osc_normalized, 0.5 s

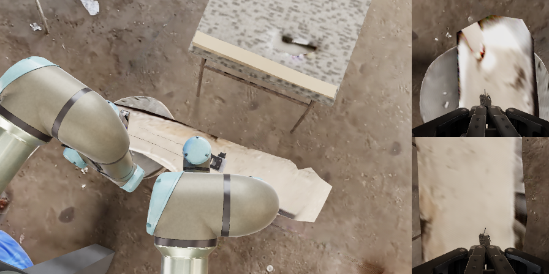R 490 35 427, 0 0 -100, -100 -3 0, 0. L 485 310 428, 0 0 -100, 100 4 0, 1. Camera 362 -41 1922, 14 6 -99, 37 -93 0

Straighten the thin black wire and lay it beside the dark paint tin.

[0.001, 0.005, -0.041, 0.006, 0.038, -0.050, 0.49, 0.002, -0.002, 0.000, 0.000, 0.000, 0.000, 1.00]
